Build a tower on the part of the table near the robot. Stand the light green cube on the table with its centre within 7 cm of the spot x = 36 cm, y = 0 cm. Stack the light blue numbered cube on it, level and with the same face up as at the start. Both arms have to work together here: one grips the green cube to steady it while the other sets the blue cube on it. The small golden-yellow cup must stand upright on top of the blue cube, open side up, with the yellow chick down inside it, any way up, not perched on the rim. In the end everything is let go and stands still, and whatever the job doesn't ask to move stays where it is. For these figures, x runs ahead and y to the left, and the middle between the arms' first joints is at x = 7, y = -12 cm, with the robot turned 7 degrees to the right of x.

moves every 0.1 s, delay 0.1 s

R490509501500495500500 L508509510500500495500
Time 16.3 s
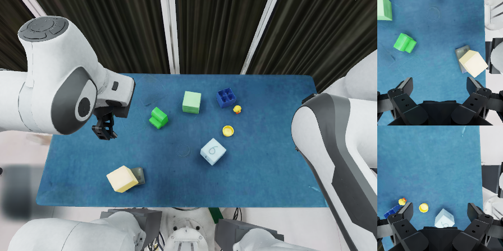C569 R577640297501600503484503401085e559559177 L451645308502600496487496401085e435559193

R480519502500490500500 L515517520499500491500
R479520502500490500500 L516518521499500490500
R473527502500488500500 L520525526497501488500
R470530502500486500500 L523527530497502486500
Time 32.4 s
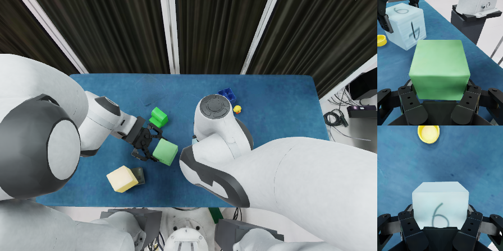C569 R515693304501600501545501410065e555552227 L477702299574558467460499409066e441559265

R468478493498520501490 L500530516500486498490
R467480493498520501490 L501525518500491498490
R466481494498520500490 L502517519501494498490
R465482494498520500490 L502511521501496498490
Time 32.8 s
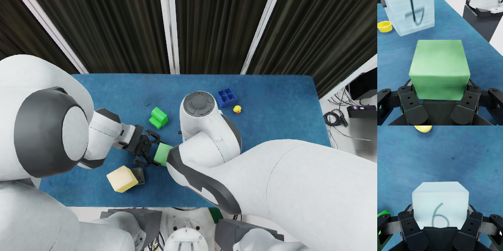C569 R506688304500600502526502404065e554552226 L477710298577558475471498404066e442562270

R464484495498520500490 L502506523502496498490
R465486496497520500490 L502504523502496498490
R465488497497520500490 L503504523502496498490
R465488498497520500490 L503504522501496498490
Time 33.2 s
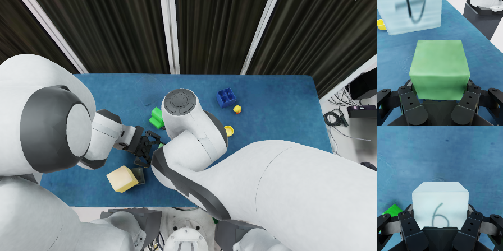C569 R495684303500600502506502400065e553552226 L477711298577559476471498404066e442563272

R466494498497519500490 L503503522501496498490
R467499498498519499490 L502503522501496498490
R477501498498513499490 L502503522501496498490
R482506498498511499490 L502503522501496498490
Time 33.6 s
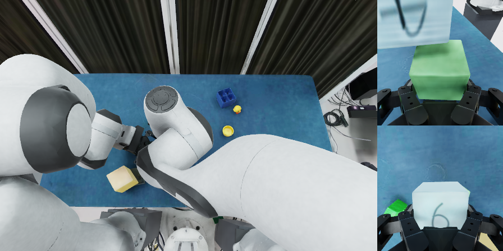C569 R485683303499600502487502401065e550553229 L477711298577559476471498404066e442563272

R486508498498509499490 L502503522501496498490
R488508499498508499490 L502503522501496498490
R490509499499506499490 L502504518501497498490
R492508500499504499490 L502504512
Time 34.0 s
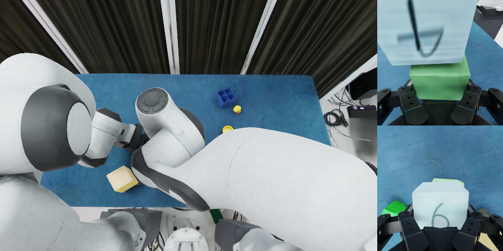C569 R481686302500600500477500403065e548554233 L477711301578559478473500404066e442563272

R494508500 L502502505
R495507500 L502501502
R495507500 L502499501
R496506500 L502498501
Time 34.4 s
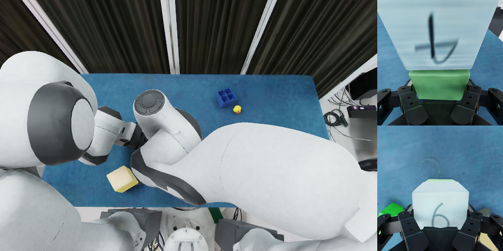C569 R480689302501600499475500403065e547556236 L477712303578559479474499403066e442565274

R496504500 L502498501
R496501501 L502498500
R497499501 L503497500
R497498500 L503497500
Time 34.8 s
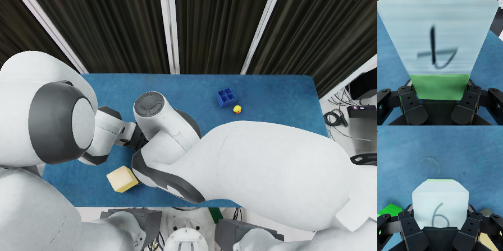C569 R480691302501600499475500403065e546556238 L476713303578559479474499403066e442565275

R498498500 L503496501
R498498500 L503496501
R498498500 L503497501
R498498500 L503497501
R498498500 L503497501
R498498500 L503497501
R498498500 L503497500
L502497500
L502497500
L501497500
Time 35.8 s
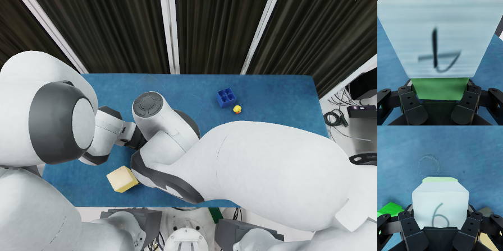C569 R479691302500600500475500403065e546556238 L477713303578558479474500403066e442565275

R502500501 L501497500
R502500501 L501497500
R502500501 L501497500
L501497500
L501497500
L500498500
hold
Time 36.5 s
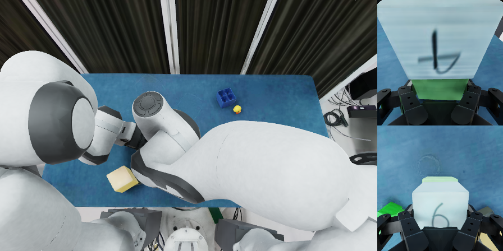C569 R479690302500600500475500403065e546556238 L477712303579558479474500403066e442565275

hold
R501502500
R500505500
R500508500
R500510500
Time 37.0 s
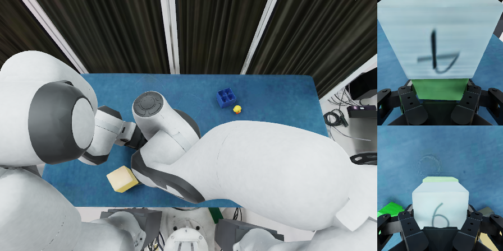C569 R479690303500600500475500403065e546556238 L477712303579558479474500403066e442565275

R500510500
R500510499
R501510499 L501498499
R501509499 L501498499
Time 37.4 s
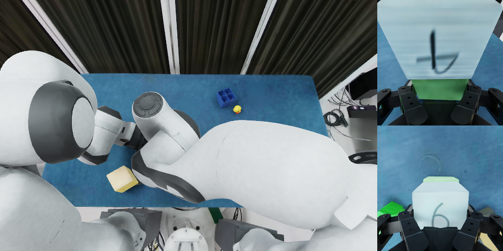C569 R479691303500600501475501403065e546556238 L477712303579558479475500403066e442565275

R501510499499501500519 L501498499
R501510499499501500519 L501498499
R501510498499501500519 L501498499
R500508499499501500512
